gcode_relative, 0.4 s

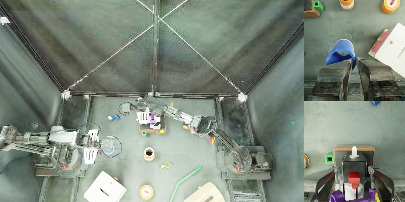R 223 68 134, -1 13 -99, 100 7 0, 51. L 1 253 237, -1 -29 -96, -100 0 1, 4. Camera -229 12 1245, 45 0 -89, 2 -100 1

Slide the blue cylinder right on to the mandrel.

T1 G91 G1 X-0.1 Y-3.5 Z30.5 A1.0 B-1.3 C0.9 S25.2
T2 G91 G1 X0.0 Y0.0 Z0.0 A0.0 B0.0 C0.0 S0.0
